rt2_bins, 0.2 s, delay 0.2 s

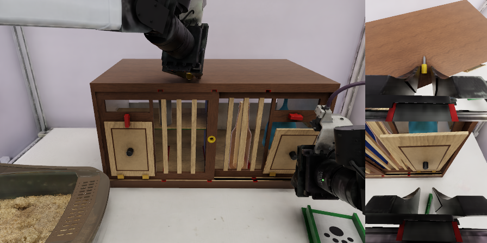R 313 -252 89, 94 2 -35, 2 -100 0, 35. L 429 0 303, 88 -29 -38, -32 -95 -1, 34. Camera -145 6 425, 92 2 -40, 2 -100 0

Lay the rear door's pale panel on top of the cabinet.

0 131 129 134 128 123 128 152 128 128 128 128 128 128 154
